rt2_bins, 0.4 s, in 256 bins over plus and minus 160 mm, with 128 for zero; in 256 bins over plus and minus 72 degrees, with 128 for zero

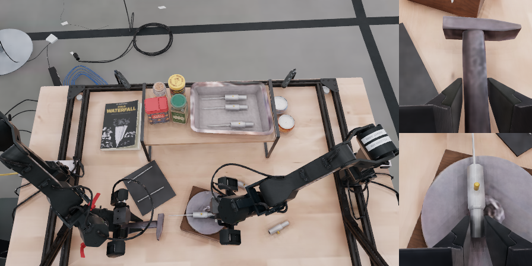R -116 -15 70, 1 59 -81, 100 -2 0, 12. L -138 211 43, -4 -73 -69, -100 -3 9, 22. Camera -296 31 1046, 42 -1 -91, -3 -100 0

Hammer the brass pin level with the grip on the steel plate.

0 128 128 128 128 128 128 255 141 97 169 116 186 138 255
